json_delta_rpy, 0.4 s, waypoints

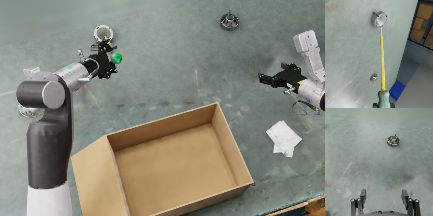R 570 -337 169, 79 20 -58, 24 -97 0, 69. L 652 100 240, 65 -58 -49, 64 8 76, 26. Camera 123 60 967, 44 -8 -90, -17 -99 0

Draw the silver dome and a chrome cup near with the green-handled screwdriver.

{"left": {"position": {"x": 16.6, "y": 0.9, "z": -13.7}, "rotation": {"roll": 0.0, "pitch": 0.2, "yaw": 0.0}, "grip": 0.00}}
